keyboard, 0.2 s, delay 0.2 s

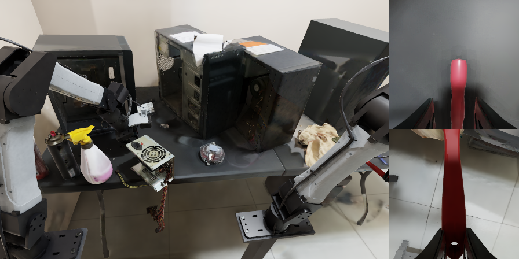R 610 433 377, -4 95 32, 91 -9 39, 18. L -194 532 598, 37 89 27, 31 16 -94, 36. Camera 566, 4 62 78, 100 -7 0

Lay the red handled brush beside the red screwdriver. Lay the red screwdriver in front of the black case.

R> a30 r2 k1 q2 x18 L> a1 r30 s2 i1 q3 l2
